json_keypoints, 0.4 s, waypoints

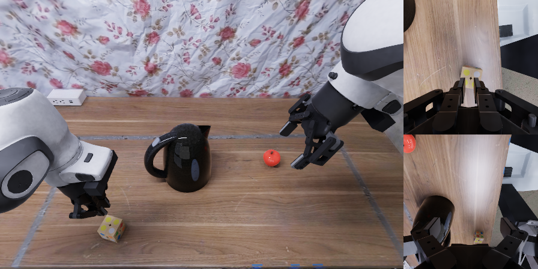R 333 -156 315, -2 38 -93, -100 0 2, 85. L 284 270 154, -2 -14 -99, -99 10 0, 14. Camera 11 42 688, 70 -2 -72, -1 -100 2
{"right": {"points": [334.7, -201.0, 425.6, 385.3, -155.9, 313.5, 280.4, -155.5, 315.5]}, "left": {"points": [285.6, 287.1, 273.2, 267.0, 272.1, 154.4, 300.6, 268.7, 154.3]}}

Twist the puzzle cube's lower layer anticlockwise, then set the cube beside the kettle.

{"right": {"points": [334.6, -200.9, 425.6, 385.3, -155.9, 313.6, 280.4, -155.5, 315.4]}, "left": {"points": [284.6, 282.5, 239.9, 238.4, 283.8, 119.9, 329.1, 264.5, 120.6]}}
